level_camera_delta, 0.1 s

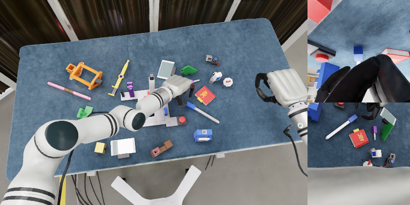R 335 583 273, -51 83 24, -22 -39 89, 0, tips -13 101 97, -33 107 129, -30 86 77, -42 86 60, -61 81 54. L 133 714 284, 57 73 -37, 55 -1 84, 29, tips 10 93 112, 33 118 141, 31 83 84, 45 84 67, 61 81 58. Camera 760, 0 93 36, 100 0 0

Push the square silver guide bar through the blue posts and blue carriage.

Rt500500500i500499500 L502514499499499500499t500500500i500499500
